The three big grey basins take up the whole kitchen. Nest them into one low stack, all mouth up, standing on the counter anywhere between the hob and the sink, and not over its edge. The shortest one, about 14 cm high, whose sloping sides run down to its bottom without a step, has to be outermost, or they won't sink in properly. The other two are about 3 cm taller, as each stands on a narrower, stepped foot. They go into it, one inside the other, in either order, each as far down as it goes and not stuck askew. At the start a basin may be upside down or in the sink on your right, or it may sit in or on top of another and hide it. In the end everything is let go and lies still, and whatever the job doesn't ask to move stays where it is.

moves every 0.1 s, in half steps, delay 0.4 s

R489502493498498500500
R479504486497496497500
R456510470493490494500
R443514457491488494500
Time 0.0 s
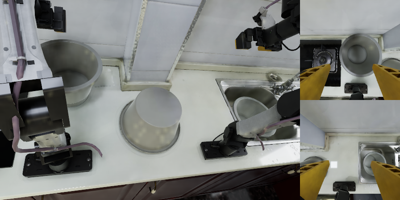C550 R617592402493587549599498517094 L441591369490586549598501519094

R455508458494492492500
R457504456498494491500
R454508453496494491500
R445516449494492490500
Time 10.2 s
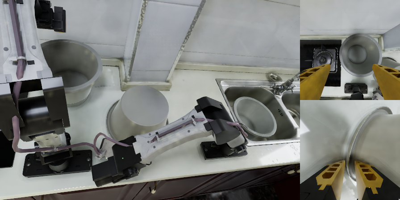C550 R520668320505581559516441579020 L441591369490586549598501519094

R517534515495508495480
R521528516496508493493
R520528519496510493493
R521528514496508493493
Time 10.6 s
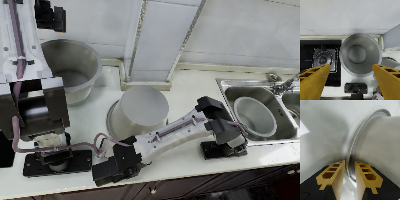C550 R519668321503580559517441579014 L441591369490586549598501519094

R521528514496508493493
R521528514496508493493
R521528514496508493493
R521528514496508491493
R521528514496508493493
R521528514496508493493
R521528514496508493493
R520516511496508493493
R519506507496508493493
R514482501491512494493
R507460498486516497493
R493438496481526503493
R480422497476532513493
R476418506473538518493 L509502498501500496500
R476420513472540520493 L519502499502500492500
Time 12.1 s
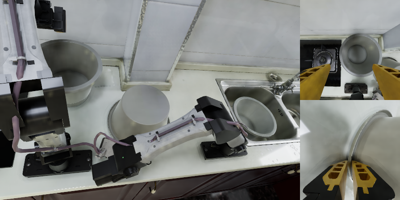C550 R520668320506581558517442580008 L441591369490587549598501519094

R477416517472542522493 L540506496503498480500
R479412517471544526493 L564508493503496470500
R482410516473542526493 L587510491506494458500
R486406515470542528493 L598510488506494452500
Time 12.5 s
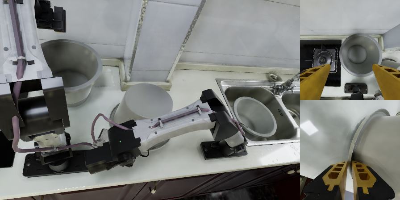C550 R518658319513588545529453583008 L441591369490587549598500519094

R489418510477532527493 L577504490506494460500
R493414511476534529493 L578504493502492457500
R496408509474536531493 L586508495502492453500
R494416507477532527493 L571506497502494459500
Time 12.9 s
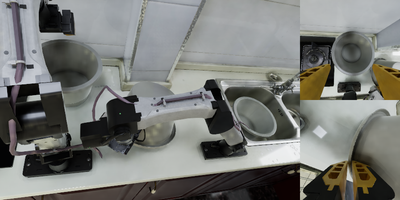C550 R515650322515594531548466581008 L450594368500587549597488520094

R498410510476534529493 L576506494501494457500
R499408512476536531493 L584508494497494454500
R502418509479530528493 L570506493497496462500
R503414513480534532493 L572506491494496457500
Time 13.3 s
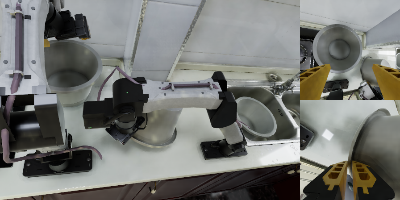C550 R513643324510597521562478575008 L461596367516586549592470523094

R506412516479536534493 L581510491491496454500
R511426515483530527493 L568506490491498461500
R518426517483532527493 L573508487487496460495
R518428517482534529493 L581512489486496455495
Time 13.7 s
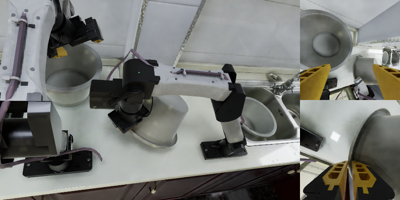C550 R513636326504599510574490567008 L471599367530583548585454526094

R519438513486528523493 L567508488488498464500
R523430516485532527493 L568510484481498460500
R525430517483536533493 L576512486480500456500
R530426520482540537493 L591520482473502452500
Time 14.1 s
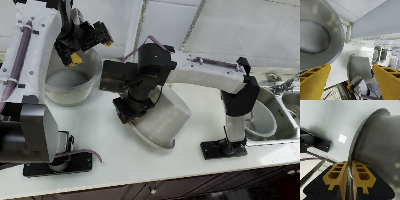C550 R512628328493600503583504556008 L482602366544578544575441529091

R536422519484544539493 L595524476468502449500
R538428514484544539493 L593524476463502449495
R540434512484544537493 L589526473459502450495
R542442513486544538493 L589528473456504454500
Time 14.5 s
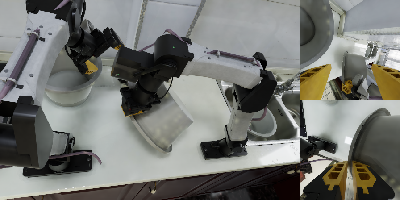C550 R514622331481598500589518543008 L492606366557572538564431534090

R542446513488544538493 L587534474451506457500
R543452511491542537493 L579538474450508461500
R541456510494540533493 L568536474453508465500
R535462509495534530493 L556528475458508471500
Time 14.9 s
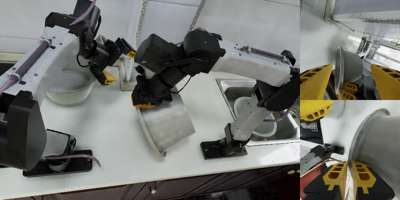C550 R517614333462593500590537523008 L506611364573562528548424543086

R532468504497530528493 L545522476463508476500
R528470503498528526493 L538518479468508480500
R528472503498526524493 L532514479473508483500
R522474503499522522493 L527512482477506486500
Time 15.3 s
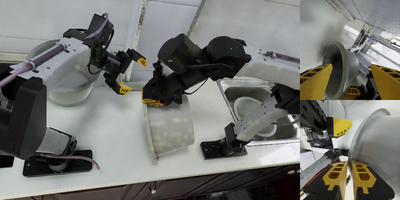C550 R522610335448585506586551505008 L518618363584552515537425555085

R519476505499518518493 L521508483481506487500
R520476503499518520493 L518508484484506490500
R522476501500520523493 L518510486484506490500
R524476502500522525493 L518510486486506490500
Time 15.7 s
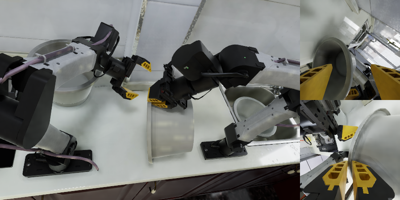C550 R525608335442580513580559495008 L524621362588546507532430564085

R522478503499520522493 L514508485487506493500
R519480505499518520493 L510502486489506493500
R516482504498514516493 L507500489493506494500
R513482505497510514493 L507500489495506495500
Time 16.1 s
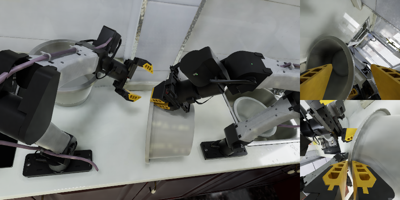C550 R527607334438576519576565490008 L526623361590543504530432567085

R509484504497506512493 L506498491495504497500
R509484504498504510493 L506498491495504497500
R508484502498502510493 L506498491497504497500
R508484502498502510493 L506498491497504495500
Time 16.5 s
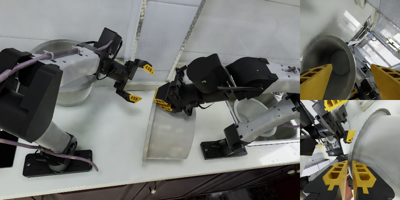C550 R529607334435572524571569486008 L527624361591542502529433569085

R508484502498502510493 L506498491497504495500
R508484502498502510493 L506498491497504497500
R508484502498502510493 L505500489495504497500
R508484502498502508493 L505500489497504497500
R506486501498502508493 L504500491497504497500
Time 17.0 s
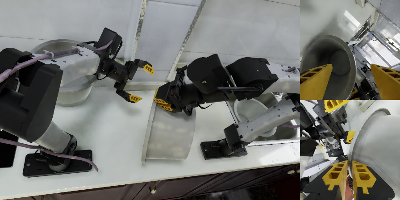C550 R529607334435572524571569485008 L527624361591542502529433569085

R501492502 L504500491497504497500
R501496502 L505500489497504497500
L505500489495504497500
R500496502 L504500491495504497500
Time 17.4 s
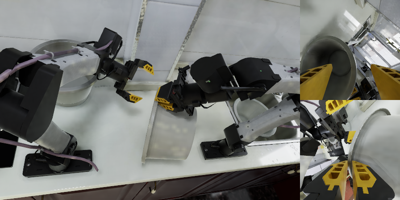C550 R530605334433570524569571484008 L527624361591542502529433569085

R500496502 L504500491497504497500
R501496502 L504498491497504497500
R501496502 L505500489497504497500
R500496502 L504500491497504497500
R500496502 L505500489495504497500
R500496502 L504500491495504497500
R500496502 L505500489495504497500
R501496502 L505498489497504497500
R501496502 L504498491497504497500
L504500491497504497500
L504500491497504497500
L505498489495504497500
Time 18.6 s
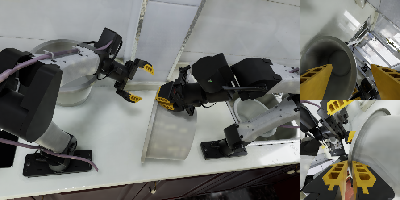C550 R530605334432570524568572484008 L527624361591542502529433569085

L512492486495502497500
L517484484495500495500
L534474473495498495492
L547468469495494497492
L558468465494492499488
L559478470492490500491
L545492478489490501491
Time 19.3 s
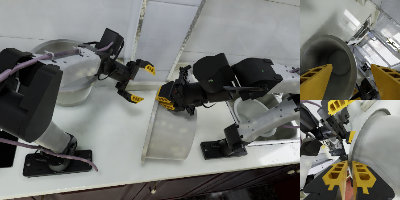C550 R530605334432569524568572484008 L529623360591541501529433569084

L532500487489490501495
L516502496494492500460
L507504498496494501460
L500506498496496501460
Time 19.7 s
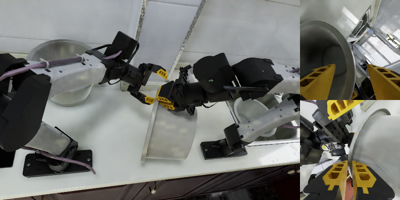C550 R530605334432569524568572484008 L539618354592539501528432568069

L501504496498498500472
L501502496498498500479
L501502496498498500479
L501502496498498500479
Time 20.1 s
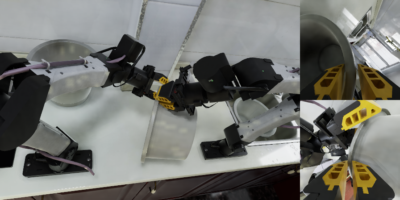C550 R530604334432569524567572484008 L541618354592540504526434570025

L501504496
R499500498500498498514 L501502496
R499498498500498498512
R505488495500500500508 L496498493500500502490
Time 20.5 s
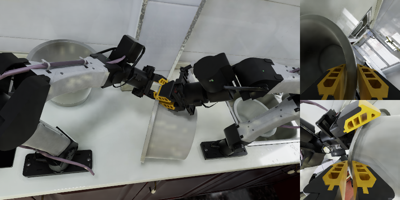C550 R530604335432569525567572483008 L541618353592540504526434570022

R514478493 L495482486500504500490
R534464496499500498500 L486470474505510505490
R551454501499500496500 L477454467510514509490
R564460516498502493500 L480440466520516511490
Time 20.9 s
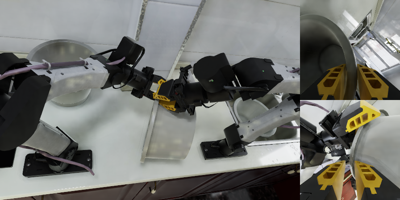C550 R530604335432569525567572483019 L541620354591541506525434571022

R567474529496502491500 L487424470528520511490
R557490529494500490500 L497418481530518503490
R551506535495498486500 L509416482532520502490
R552520538494496482500 L512424478530520505490
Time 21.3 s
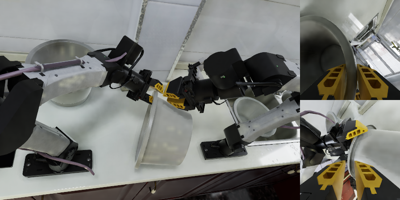C550 R537600335434571524569570484019 L537622349586551501534441574021

R557528545495494480500 L515430475527520509490
R541526527496492483500 L516438487522514501490
R544536523495490480500 L520448493520514503490
R550546529492492475500 L523454489518514511490
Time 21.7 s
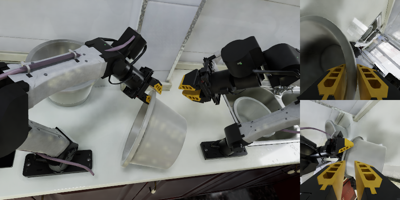C550 R547597341438574525571567479019 L534617345579561499547440565021

R561550538492494473500 L529454485519516513490
R561548536492492475500 L533452490524516512490
R562550534491490477500 L534454494525514515490
R555546528491490477500 L532460498525514515490
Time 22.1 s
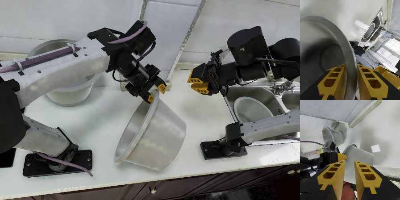C550 R555598349442578525574563476019 L535613343573568499557440555021

R558546525489488479507 L533464500525514515490
R560546525489490479507 L534466504527514517490
R554544522488490481500 L532468504525512515490
R555544520488488483500 L533472506527512515490
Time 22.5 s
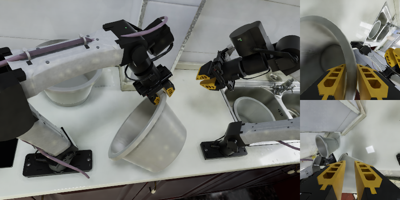C550 R566603359451583526578555471019 L539610340563578499570444544021

R561546521487490484500 L531474508527512515490
R555546518485490484500 L529476509525512515490
R556546516485490486507 L528480511527512515490
R560546515484490488507 L530484512529514518490
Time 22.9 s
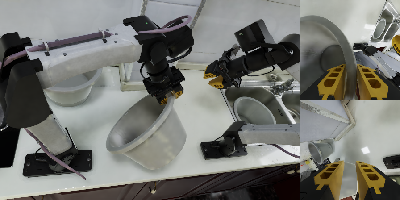C550 R577607365459588526582547468025 L543609339552585503580450533021

R559546513484490488500 L528484511527514515490
R559544511484488490500 L525488515527514515490
R564546510484490492500 L523490516529512518490
R564546508483492494500 L525490517529512518490
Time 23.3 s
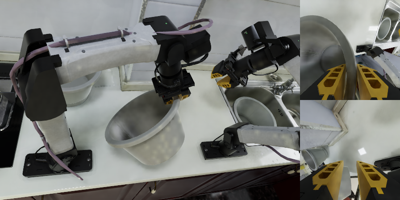C550 R588612371467591525584541463029 L547610339542591508588458522021

R565546506483490494508 L525494517529514518490
R565546502483490496508 L522498520529514518490
R568546501484490498500 L520498519529514518490
R568546499484490500500 L520502519529514518490
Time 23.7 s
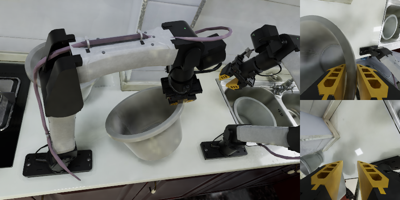C550 R600617376473594523585534459031 L551611340531594515594467511021

R568546499485490500500 L520504519528516519490
R568546499485490502500 L520504519530516520490
R544536497489490503500 L514496518525512515490
R546536497491490504508 L514498520526512513490
